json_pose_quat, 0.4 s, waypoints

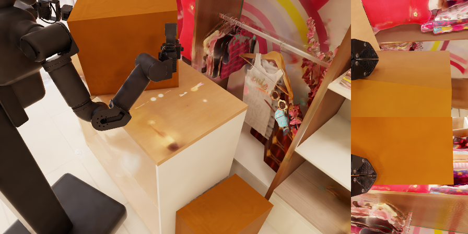R 518 -398 847, 87 44 -22, 45 -89 0, 0. L 514 102 842, 53 -82 -21, -84 -54 -1, 0. Camera -455 -975 1457, 62 36 -70, 51 -86 2
{"right": {"position": [0.518, -0.398, 0.847], "rotation": [0.143, -0.760, -0.179, -0.608], "gripper": 0.000}, "left": {"position": [0.514, 0.102, 0.842], "rotation": [0.298, 0.681, -0.376, 0.554], "gripper": 0.000}}

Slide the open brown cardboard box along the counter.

{"right": {"position": [0.586, -0.397, 0.849], "rotation": [0.143, -0.759, -0.176, -0.610]}, "left": {"position": [0.456, 0.080, 0.837], "rotation": [0.279, 0.699, -0.346, 0.560]}}
